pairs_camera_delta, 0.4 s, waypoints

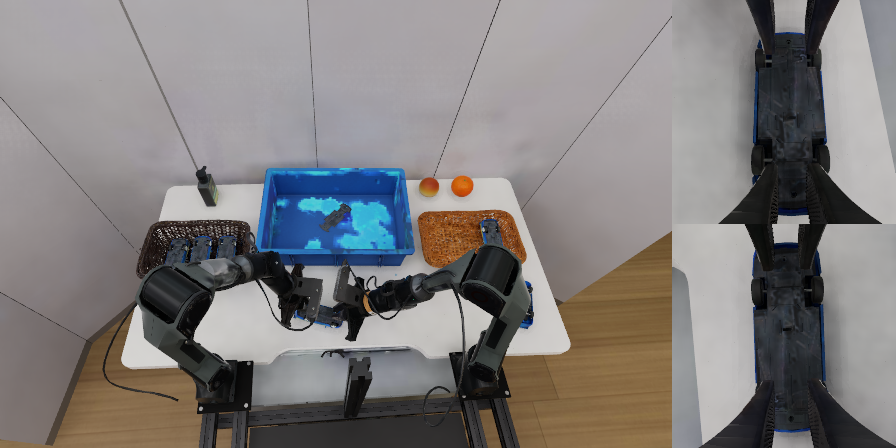R 4 235 988, -63 34 70, 17 -82 54, 18. L -82 215 982, 34 57 75, -15 82 -55, 15. Camera 1018, 0 -55 -84

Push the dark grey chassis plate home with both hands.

R: position x=-4 y=+5 z=+9 rotation rx=-0.4 ry=+0.0 rz=+0.0 grip=-12 | L: position x=-10 y=+10 z=+18 grip=-10
